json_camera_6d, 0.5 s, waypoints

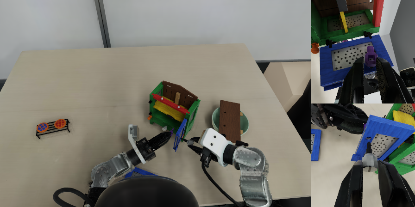R 108 118 594, -70 -11 71, 47 -82 34, 17. L 36 94 617, 84 -52 16, -10 -43 -90, 14. Camera 671, 2 -63 -78
{"right": {"position": [0.108, 0.118, 0.594], "rotation": [-0.540, -0.568, -0.621, 0.472, -0.815, 0.335], "gripper": 0.017}, "left": {"position": [0.036, 0.094, 0.617], "rotation": [-0.534, -0.738, 0.413, -0.099, -0.430, -0.897], "gripper": 0.014}}

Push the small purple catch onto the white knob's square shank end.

{"right": {"position": [0.108, 0.118, 0.594], "rotation": [-0.540, -0.568, -0.622, 0.472, -0.816, 0.335], "gripper": 0.000}, "left": {"position": [0.039, 0.094, 0.614], "rotation": [-0.520, -0.739, 0.428, -0.120, -0.433, -0.893], "gripper": 0.000}}
